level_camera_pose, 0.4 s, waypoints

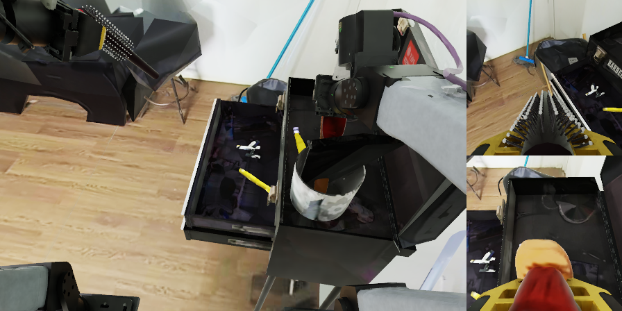R 195 376 440, 13 66 74, 99 -2 -16, 12. L -216 242 444, 45 51 73, 82 9 -56, 13. Camera 571, 0 78 62, 100 0 0
R549594360513566574599498484012 L446561361545551573582509444013

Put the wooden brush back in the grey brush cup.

R548596360511568572599500485000 L446561361544551573582510444000
